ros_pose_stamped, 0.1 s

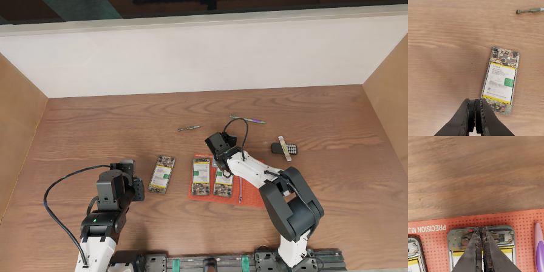R 378 -84 30, 41 -10 -91, -21 -98 1, 0. L 266 252 152, 69 1 -73, 1 -100 0, 0. Camera 35 3 873, 48 0 -88, -3 -100 -2
right_pose: {position: {x: 0.3775, y: -0.0835, z: 0.0296}, orientation: {x: 0.971, y: -0.105, z: 0.211, w: 0.027}}
right_gripper: {position: 0.0000}
left_pose: {position: {x: 0.2661, y: 0.2521, z: 0.1519}, orientation: {x: -0.929, y: -0.004, z: -0.369, w: 0.001}}
left_gripper: {position: 0.0000}

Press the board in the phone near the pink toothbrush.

right_pose: {position: {x: 0.3759, y: -0.0847, z: 0.0215}, orientation: {x: 0.973, y: -0.103, z: 0.206, w: 0.032}}
left_pose: {position: {x: 0.2662, y: 0.2520, z: 0.1522}, orientation: {x: -0.929, y: -0.005, z: -0.370, w: 0.002}}
